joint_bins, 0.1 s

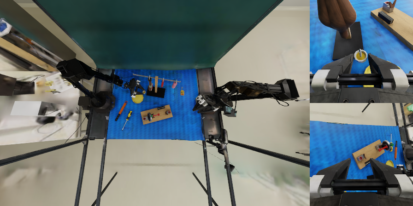R joints 0 -52 48 34 61 -96, -96 -254 269, -48 54 -69, 19 84 51, 44. L joints 38 14 58 61 -52 -17, 95 111 53, -21 -86 -46, -97 25 -2, 29. Camera -158 7 802, 20 0 -98, 1 -100 0

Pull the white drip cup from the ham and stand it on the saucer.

128 128 128 128 128 128 185 128 125 132 130 127 128 69
